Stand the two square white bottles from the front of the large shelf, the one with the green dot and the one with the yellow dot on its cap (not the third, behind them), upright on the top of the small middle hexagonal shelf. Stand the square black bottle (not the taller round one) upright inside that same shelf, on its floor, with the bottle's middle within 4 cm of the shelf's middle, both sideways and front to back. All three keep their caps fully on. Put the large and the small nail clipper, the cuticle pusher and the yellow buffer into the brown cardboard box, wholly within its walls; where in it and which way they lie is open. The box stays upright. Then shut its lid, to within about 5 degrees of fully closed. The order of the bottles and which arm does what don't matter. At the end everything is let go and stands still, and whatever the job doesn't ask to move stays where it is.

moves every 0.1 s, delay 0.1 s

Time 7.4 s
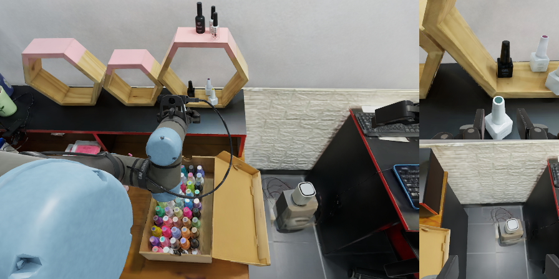C554 R591591324502588547600501495087 L474646389504550587600500496038

L500511517
L500509516
L500506510500500499463
L499503504500500500463
L499501501500500500466
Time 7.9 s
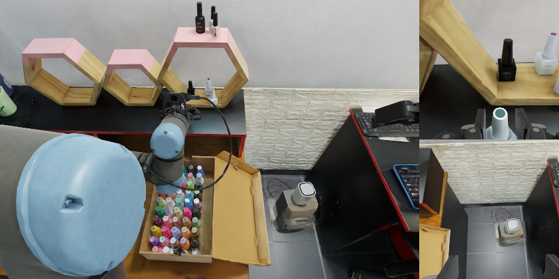C554 R591591324502588547600501495087 L475650395504550587600500496028

L500501501500500500481
L500501500500500500482
L500501500500500500482
L500501500500500500482
hold
L497490501
L493480502
L480462506
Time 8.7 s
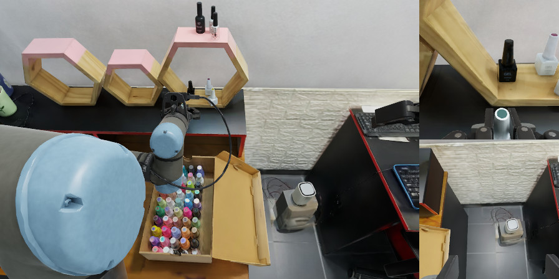C554 R591591324502588547600501495087 L474649395504550586600500496019

L471453509
L461444511
L460442512
L457441513
L456442513
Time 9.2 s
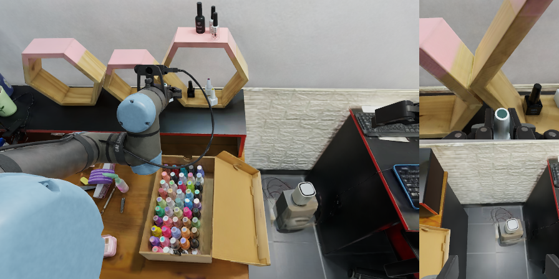C554 R591591324502588547600501495087 L459627400504550586600500496019

L452445513
L450447514
L447452515
L445454516
L447463522
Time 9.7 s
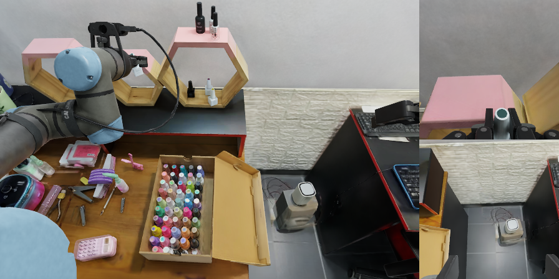C554 R591591324502588547600501495087 L437604406504550586600500496019

L451470527
L472492531
L488507531
L501515521
L500511511
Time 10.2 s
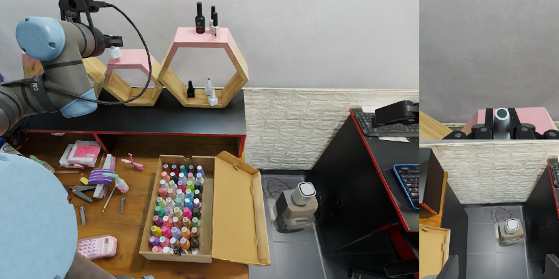C554 R591591324502588547600501495087 L423598419504550586600500496019

L501509502
L501510501
L501506500500500500519
L500503500500500500519
L500500500500500500519
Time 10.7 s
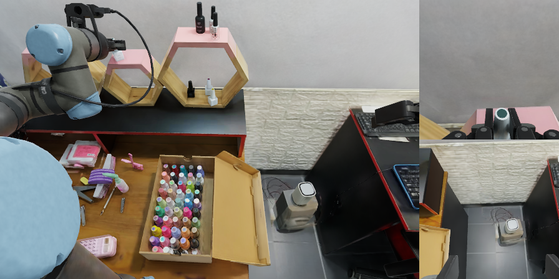C554 R591591324502588547600501495087 L423602420504550587600500496023

L500500500500500500510
hold
hold
L500493489
L500486477
L516492465
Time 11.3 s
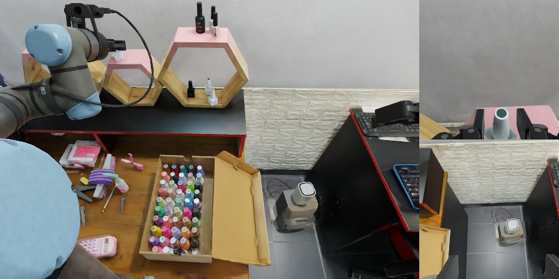C554 R591591324502588547600501495087 L423601418504550586600500496038

L533503462
L552519466
L558526472
L564533478
L564534479
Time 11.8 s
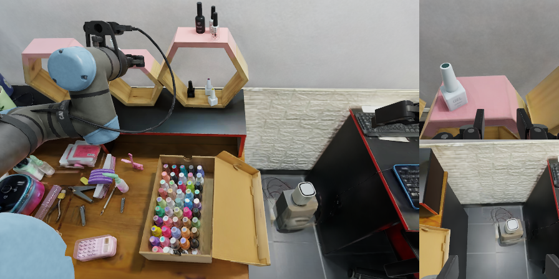C554 R591591324502588547600501495087 L441606403504550587600500496038

L565534483
L565534486
L566535492
L566535495
L566535500
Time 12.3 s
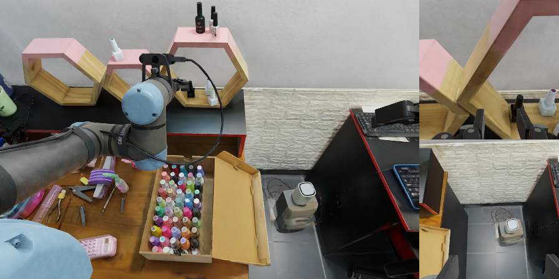C554 R591591324502588547600501495087 L470622397504550586600500496038

L567534503
L563532505
L559530505
L538524512
L520519518
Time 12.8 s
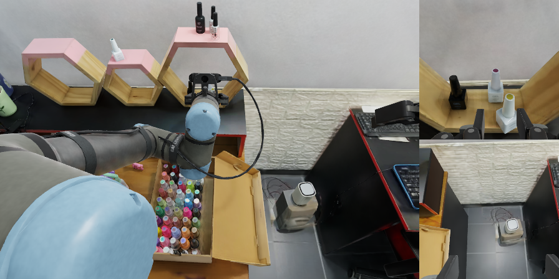C554 R591591324502588547600501495087 L498637398504550586600500496038

L504510515
L501504507
hold
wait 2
L498502506
L497506511
